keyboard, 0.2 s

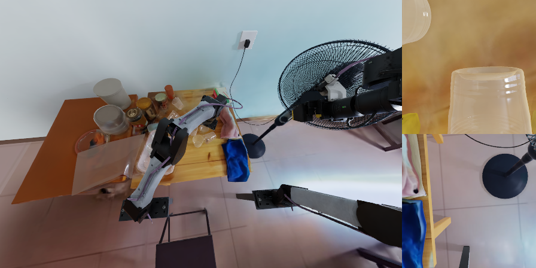R 410 330 258, -5 90 43, 100 2 8, 94. L 42 599 385, -13 95 28, 93 22 -30, 75. Camera 638, 3 89 46, 100 -3 0

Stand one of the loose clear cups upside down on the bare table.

L> f11 w1
